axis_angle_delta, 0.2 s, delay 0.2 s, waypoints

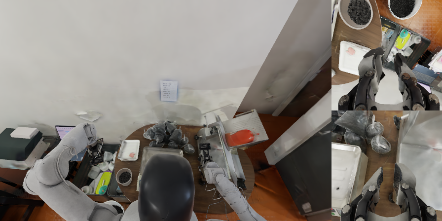R 456 -248 277, 80 11 -59, 15 -99 2, 19. L 347 445 285, -24 -13 -96, -46 89 -1, 18. Camera -42 -8 1214, 69 4 -72, 8 -100 2

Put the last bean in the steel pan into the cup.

right position: 0.0 0.0 0.0; rotation: 0.82 -0.40 -0.42 0.2
left position: 0.2 1.2 0.9; rotation: 0.97 0.24 0.08 0.4; gripper: 1.9
